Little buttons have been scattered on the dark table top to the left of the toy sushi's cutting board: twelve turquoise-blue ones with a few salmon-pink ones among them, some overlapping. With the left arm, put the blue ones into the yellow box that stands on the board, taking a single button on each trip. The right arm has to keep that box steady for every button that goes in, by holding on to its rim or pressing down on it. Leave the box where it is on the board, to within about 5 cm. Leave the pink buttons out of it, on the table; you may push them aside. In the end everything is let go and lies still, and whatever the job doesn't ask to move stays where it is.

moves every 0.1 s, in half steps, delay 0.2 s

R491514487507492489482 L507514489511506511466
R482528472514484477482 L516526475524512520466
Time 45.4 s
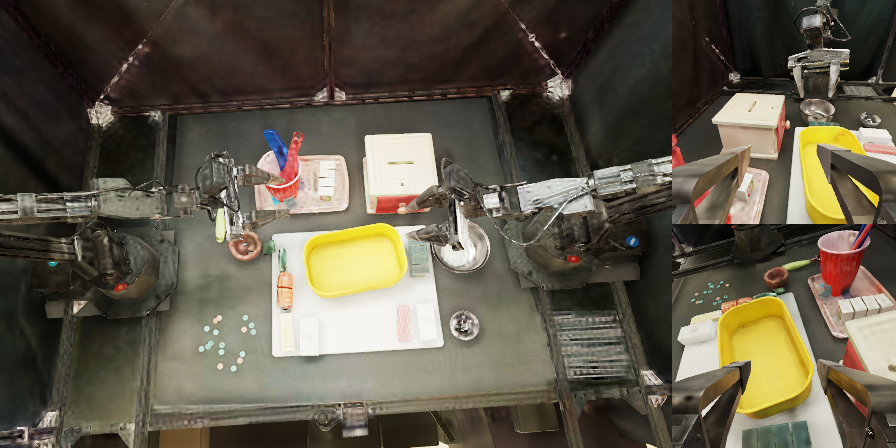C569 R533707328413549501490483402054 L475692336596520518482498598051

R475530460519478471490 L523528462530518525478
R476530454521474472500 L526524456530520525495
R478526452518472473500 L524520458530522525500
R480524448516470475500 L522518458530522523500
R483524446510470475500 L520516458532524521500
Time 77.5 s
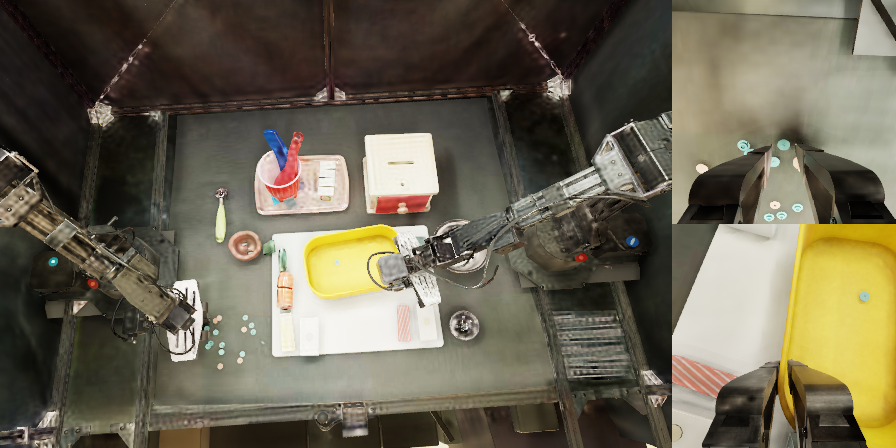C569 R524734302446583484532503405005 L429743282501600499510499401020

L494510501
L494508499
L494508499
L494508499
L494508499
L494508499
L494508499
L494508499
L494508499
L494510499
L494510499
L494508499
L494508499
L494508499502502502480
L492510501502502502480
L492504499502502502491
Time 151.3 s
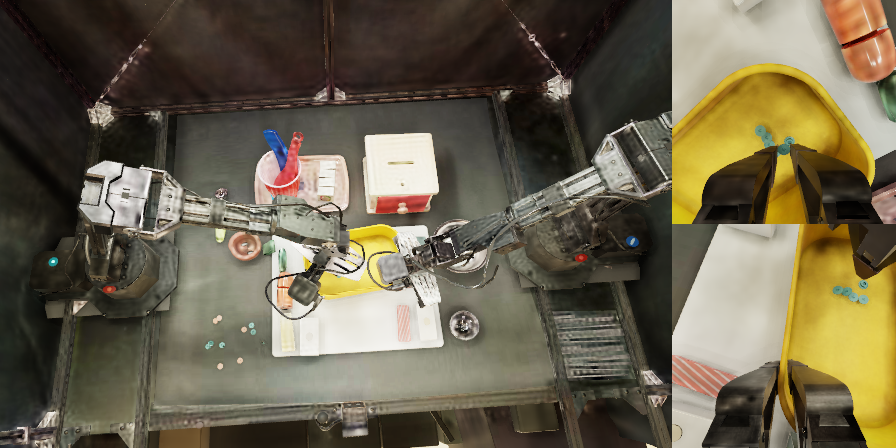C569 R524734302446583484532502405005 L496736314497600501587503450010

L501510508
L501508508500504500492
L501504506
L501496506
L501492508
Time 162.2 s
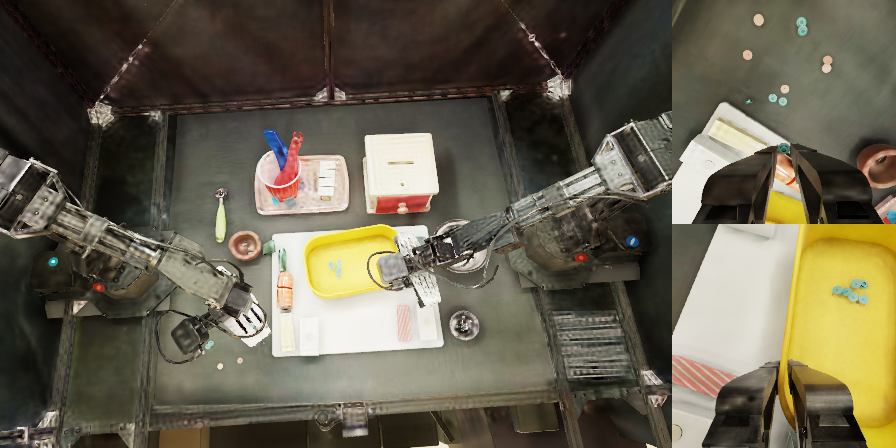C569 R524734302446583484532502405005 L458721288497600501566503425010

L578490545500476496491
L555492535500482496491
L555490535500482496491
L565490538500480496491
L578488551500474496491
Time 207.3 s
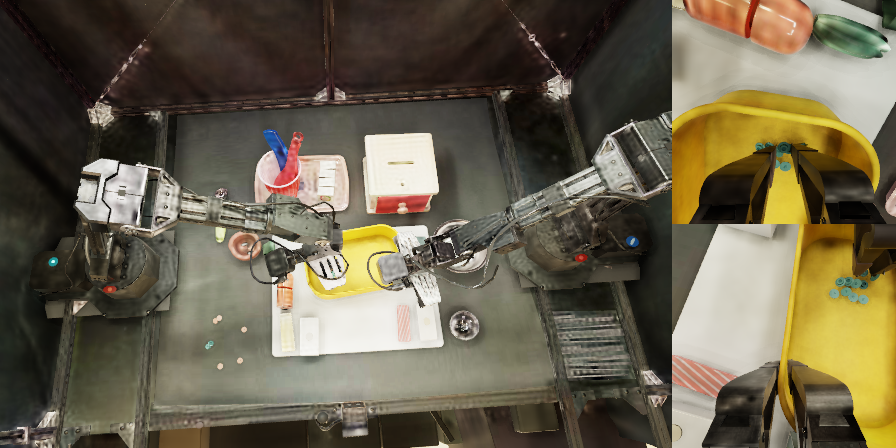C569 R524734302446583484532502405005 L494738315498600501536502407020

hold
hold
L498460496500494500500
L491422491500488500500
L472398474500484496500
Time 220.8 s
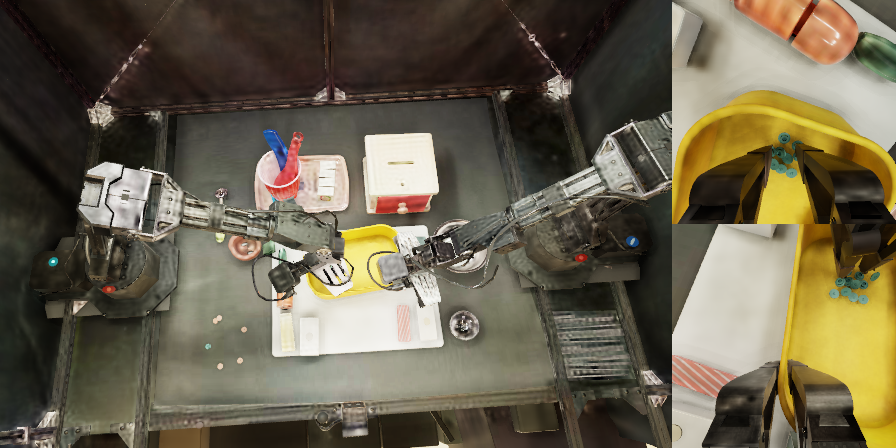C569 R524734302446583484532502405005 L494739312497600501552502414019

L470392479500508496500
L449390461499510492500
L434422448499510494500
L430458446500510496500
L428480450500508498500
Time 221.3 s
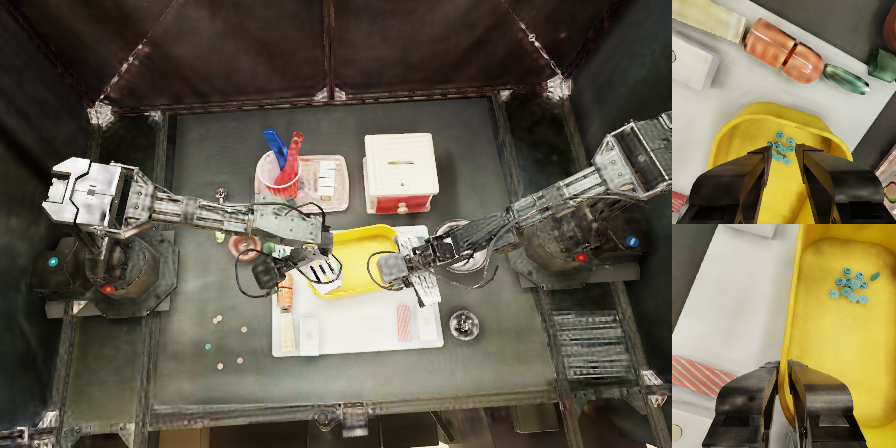C569 R524734302446583484532502405005 L486724308497600501547502412019

L455486468
L455488468500504496500
L445490465500504496500
L434490452498506496500
L455492466498506498500
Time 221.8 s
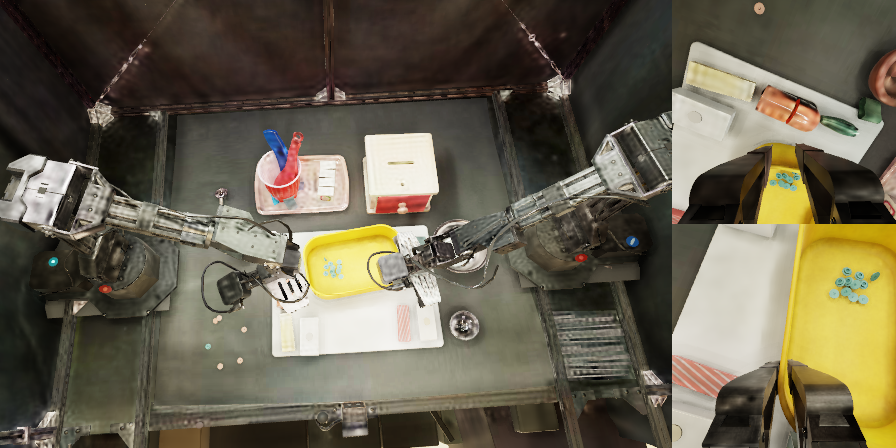C569 R524734302446583484532502405005 L473722299497600501543502410019

L455492468
L445492465500504498500
L432494454500508498500
L455494466498506498500
L455494468498506498500
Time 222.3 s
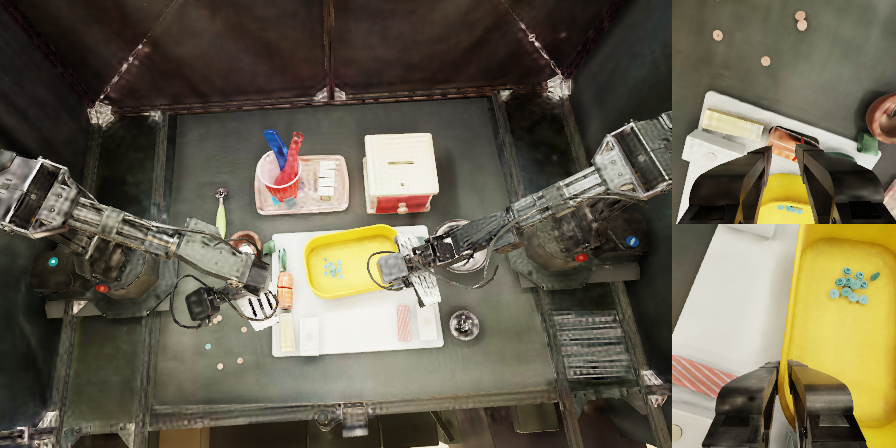C569 R524734302446583484532502405005 L460721291497600501540502408019

L445496463500504498500
L430496452500508498500
L453498466500508498500
L454506470500506498500
L447514467500504498500
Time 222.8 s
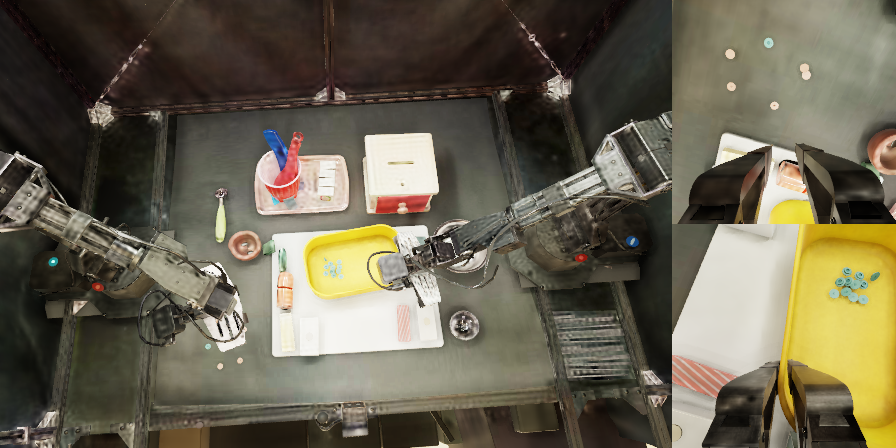C569 R524734302446583484532502405005 L448721283498600501536501407019

L434516456498508500500
L435532458498508500500
L443544463500508500500
L451550468500506500500
L466538479
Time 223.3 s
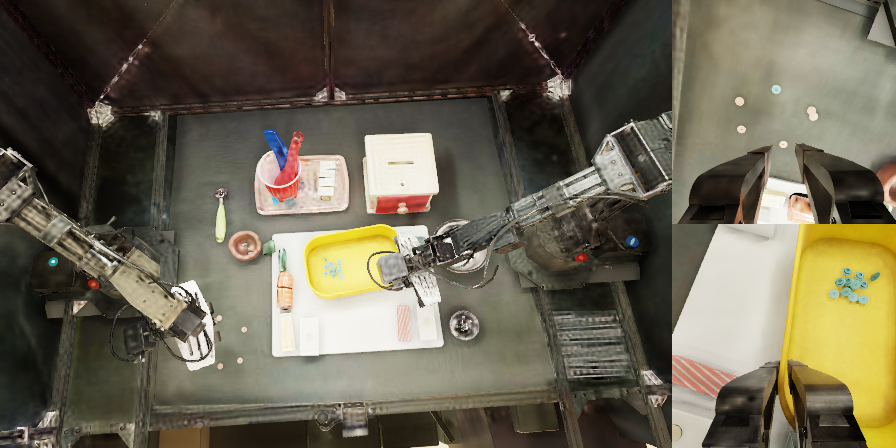C569 R524734302446583484532502405005 L435727275499600500532501405019

L479540488500504500500
L488542495
L490542497
L492536497502502502500
L494532497
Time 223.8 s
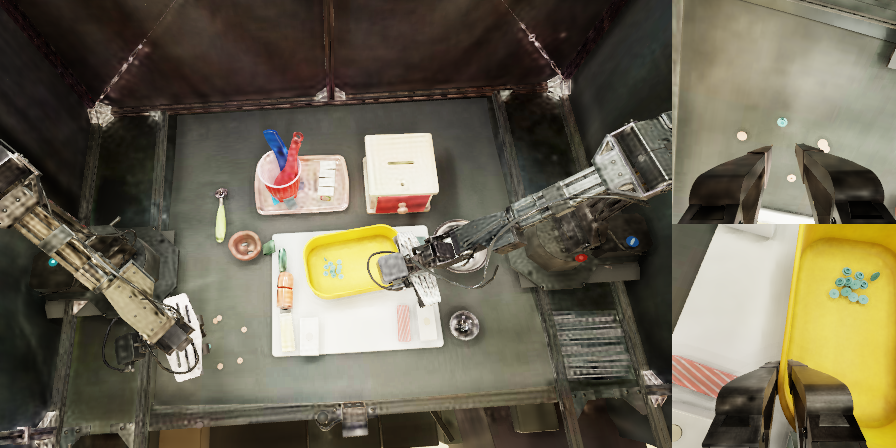C569 R524734302446583484532502405005 L431735273500600500530500404019

L494526497502504500500
L494522497
L496520498
L494522499
L494522499
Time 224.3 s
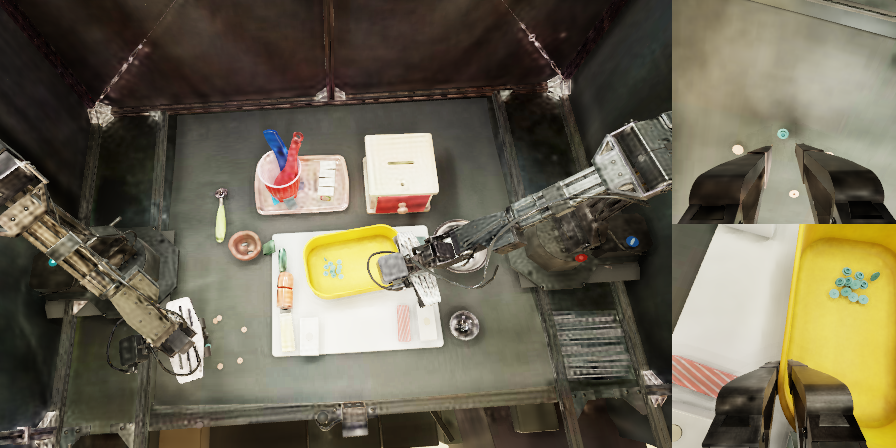C569 R524734302446583484532502405005 L431739273500600500528500404019

L496516500
L496508500
L496506502
L496506502
L496504500
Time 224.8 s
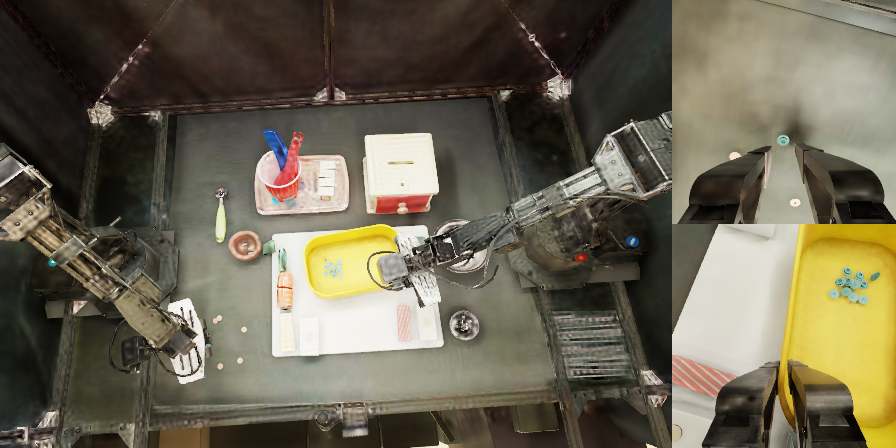C569 R524734302446583484532502405005 L431741273500600500528500404019

L498504500
L498504500
L496504500
L496504500
L496504500
L496504502
L498504500
L496504502
L498504500
L496504502
L498504500
L498504500
L498510500
L498516498
L498514500
L498516502
L498518500
L498514500
L496510502
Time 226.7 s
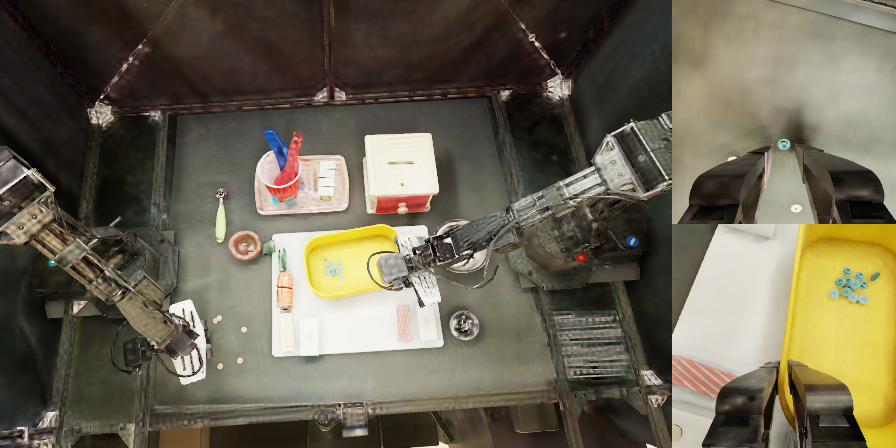C569 R524734302446583484532502405005 L431744272500600500528500404019

L496506502
L496506502
L496506502
L496506502
L496506502
L496506502
L496506502
L496506502
L496506502
L496506502
L496506502
L496506502
L496506502
L496506502
L496506502500502502481
L496506502500502502481
L496508502502500502491
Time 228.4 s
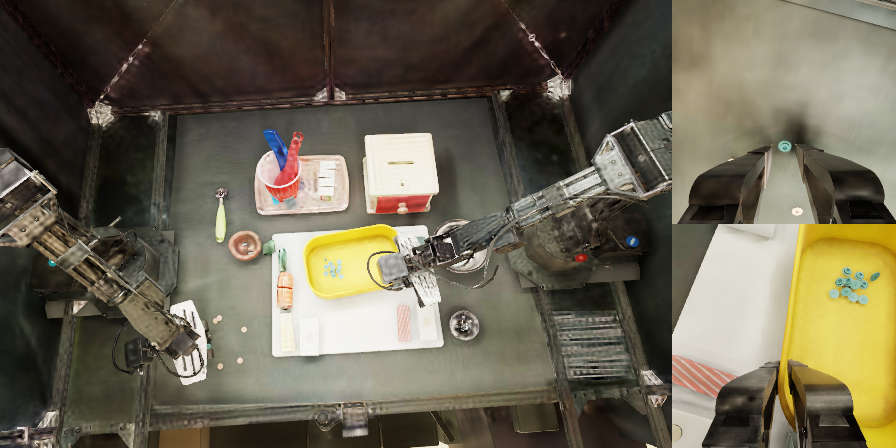C569 R524734302446583484532502405005 L431744272500600500528500404010

L496506502502500502491
L496506502500500502491
L498472502
L500436502
L525404512
L549388518
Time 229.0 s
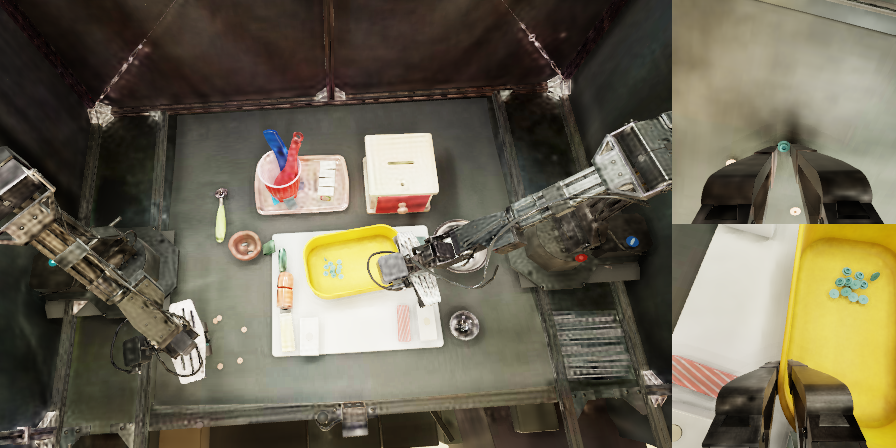C569 R524734302446583484532502405005 L431738273499600500527501404010

L564410530
L567434534
L569450534
L548466522
L552482523502500500491
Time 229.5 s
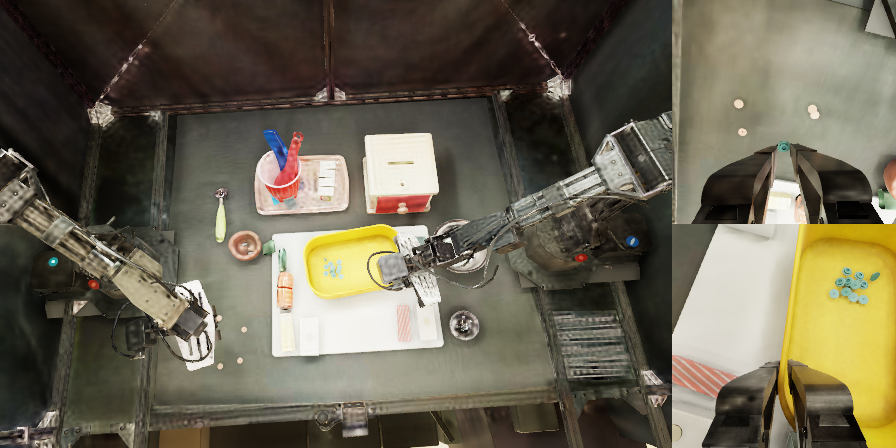C569 R524734302446583484532502405005 L442723279499600500527500404010

L564492530
L577492541
L556496531
L558496529
L566496532
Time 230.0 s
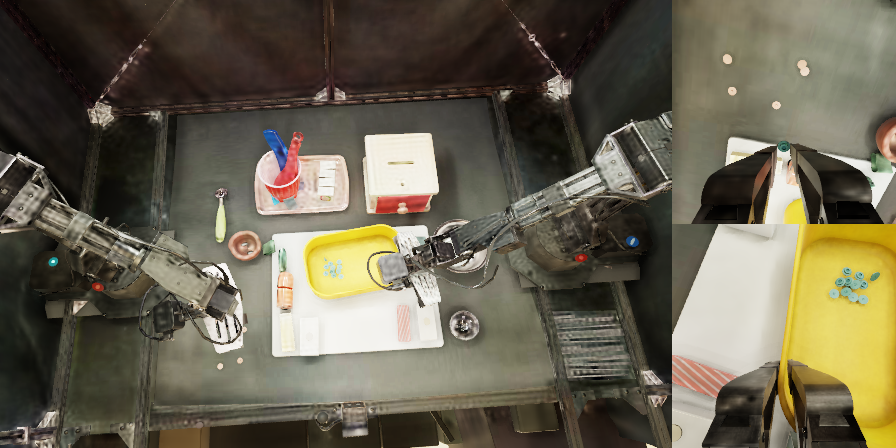C569 R524734302446583484532502405005 L454721286498600501527501404010

L579496541
L556496531
L556496529
L566496532
L577498543
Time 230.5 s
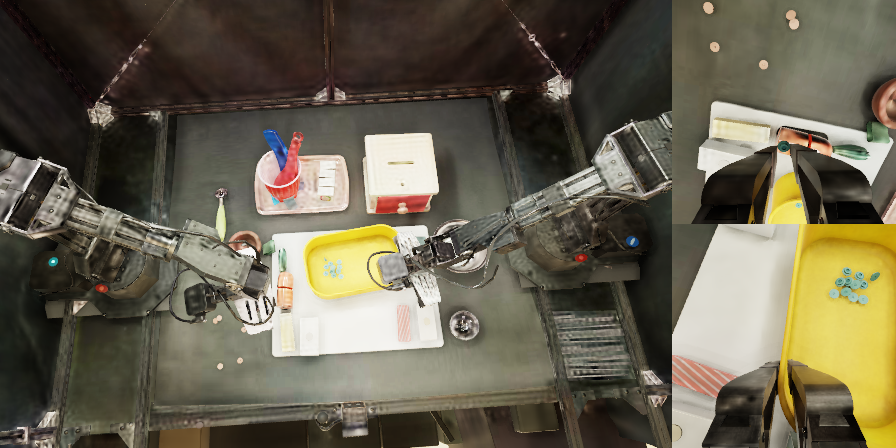C569 R524734302446583484532502405005 L466721293498600501527501404010

L557496533
L558496531
L565496534
L577496543
L557494535
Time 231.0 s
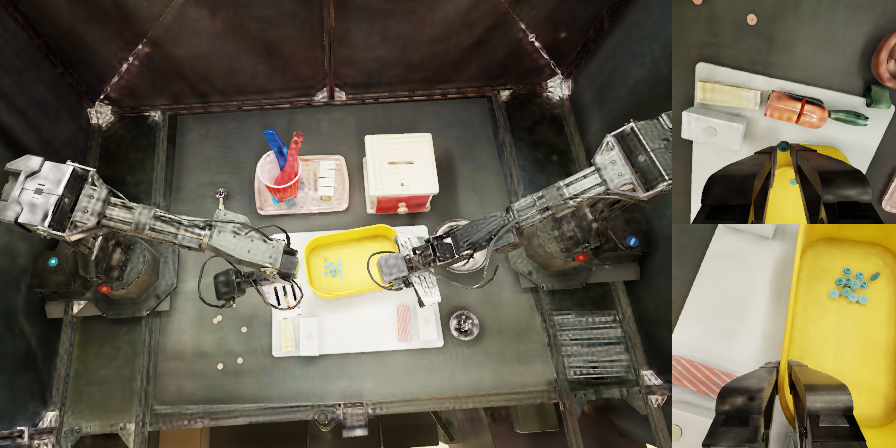C569 R524734302446583484532502405005 L480721300497600501527501404010

L552512531
L558526531
L561534533
L548522530
L531524519
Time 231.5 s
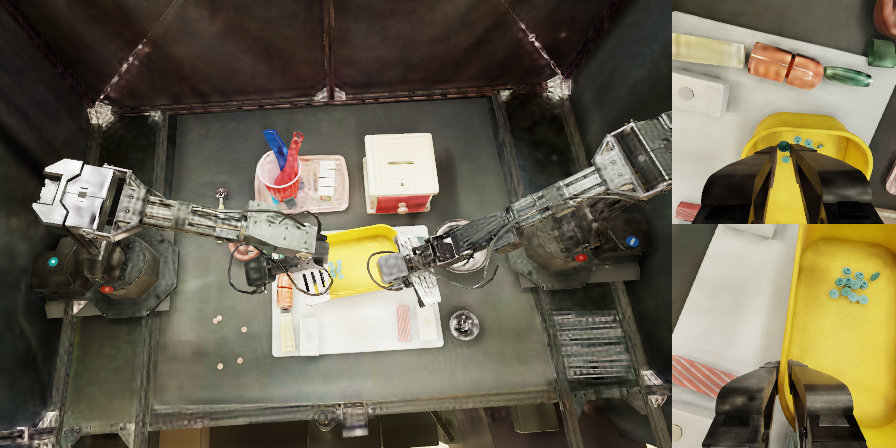C569 R524734302446583484532502405005 L490726306497600501527501404010

L521528510
L518530506
L511526507
L505524508
L505518506
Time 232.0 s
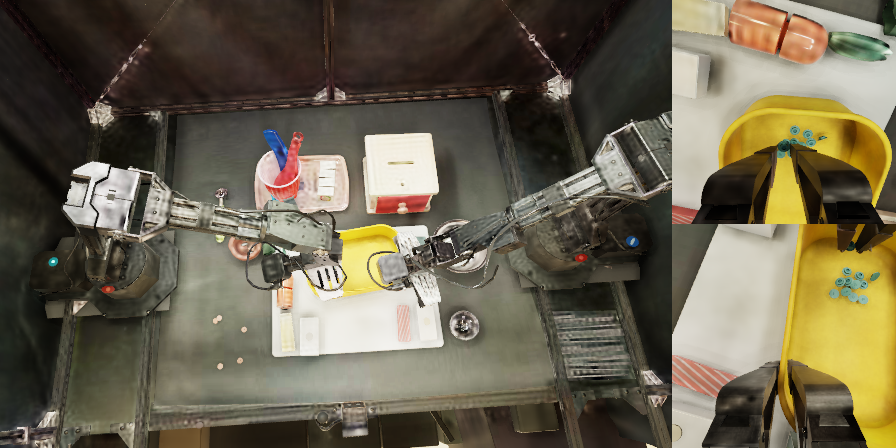C569 R524734302446583484532502405005 L494734308498600500527501404010

L503516508
L503514506
L503514508
L501514506
L501508506
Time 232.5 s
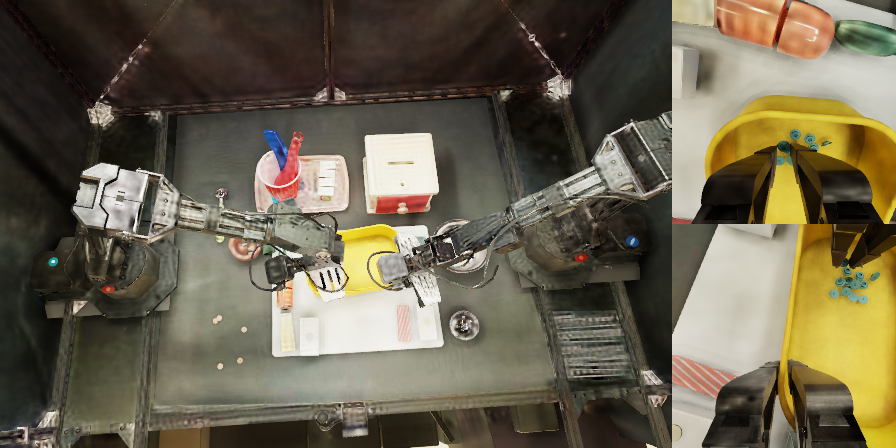C569 R524734302446583484532502405005 L495737309498600500527501404010

L501502506
hold
L502498504
L502498504
L502496504
hold
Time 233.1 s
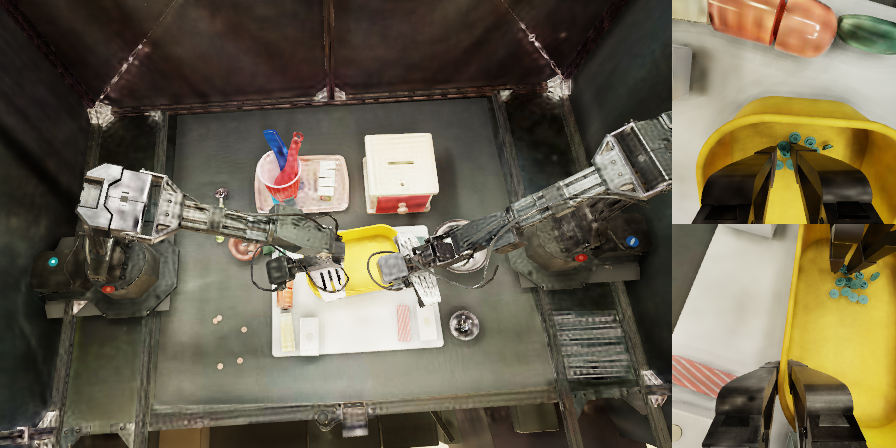C569 R524734302446583484532502405005 L495739309498600501527501404010

hold
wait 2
L502498500502500500514
L500498498502500500513
L500498498500498500510
hold
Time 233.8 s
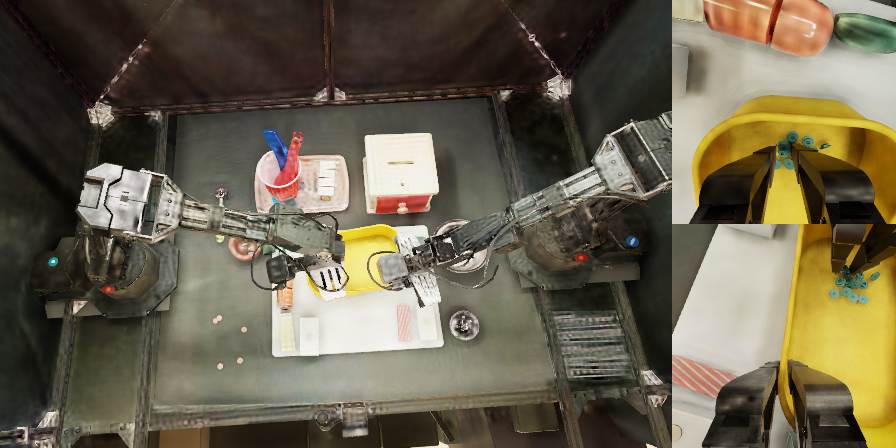C569 R524734302446583484532502405005 L495739310498600501527502404021

L502498496
hold
hold
L502456496
L502414496
L484386499
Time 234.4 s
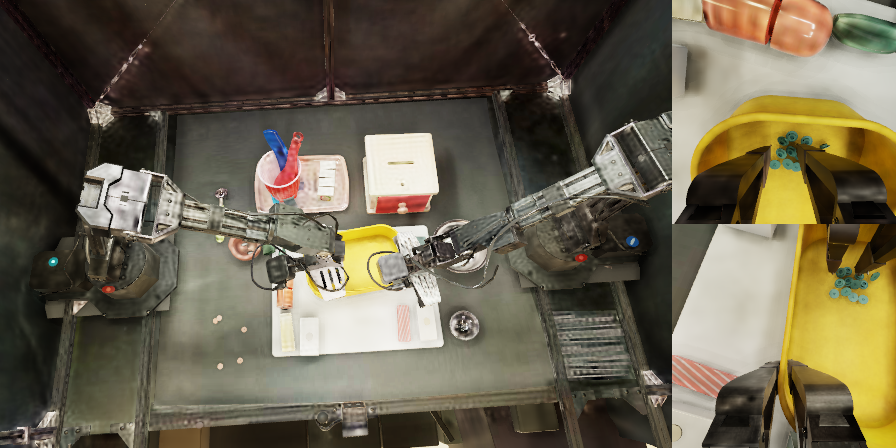C569 R524734302446583484532502405005 L494738310497600501528502404022

L462380501
L441408505
L431442510
L433464510
L455478508
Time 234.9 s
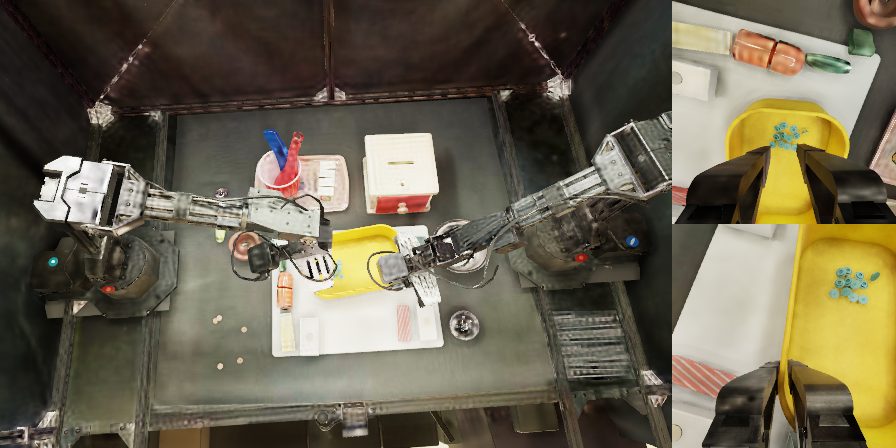C569 R524734302446583484532502405005 L485718311498600501528502404022

L463484507
L465488507
L465486509
L469486507
L475488506
